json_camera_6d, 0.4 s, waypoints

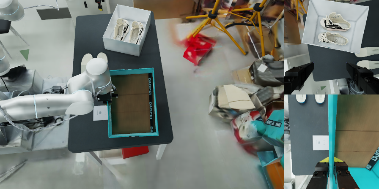R -204 58 1303, 0 50 87, 100 -6 3, 7. L -294 -652 1572, -1 41 91, -8 91 -41, 84. Camera 1392, 0 -46 -89
{"right": {"position": [-0.204, 0.058, 1.303], "rotation": [-0.070, -0.865, 0.498, 0.998, -0.061, 0.035], "gripper": 0.007}, "left": {"position": [-0.294, -0.652, 1.572], "rotation": [0.997, 0.071, -0.026, -0.076, 0.907, -0.413], "gripper": 0.084}}

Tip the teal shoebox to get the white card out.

{"right": {"position": [-0.184, 0.064, 1.319], "rotation": [-0.079, -0.807, 0.585, 0.997, -0.068, 0.042], "gripper": 0.000}, "left": {"position": [-0.293, -0.652, 1.571], "rotation": [0.998, 0.062, -0.026, -0.067, 0.908, -0.414], "gripper": 0.084}}
